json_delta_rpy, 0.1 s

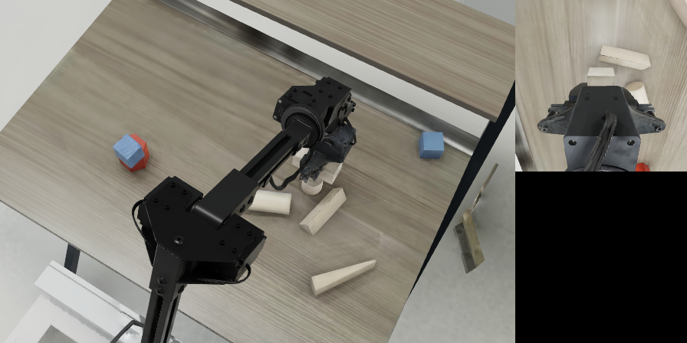R 373 -8 67, -1 -1 -100, -100 -4 2, 29. Camera -4 -149 857, 36 23 -90, 53 -85 0

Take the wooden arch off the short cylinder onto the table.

{"arm": {"position": {"x": -0.3, "y": -1.0, "z": -0.4}, "grip": 0.35}}
